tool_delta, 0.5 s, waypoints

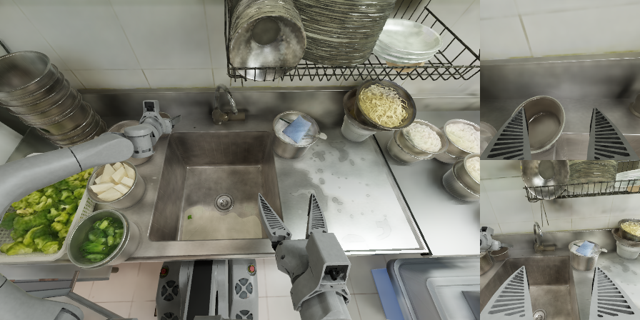R 115 443 155, -5 37 93, 100 7 3, 119. L -331 640 601, -13 58 81, 99 9 9, 119. Camera 755, 1 86 51, 100 -1 0

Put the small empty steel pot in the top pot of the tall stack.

L496498502502499499498
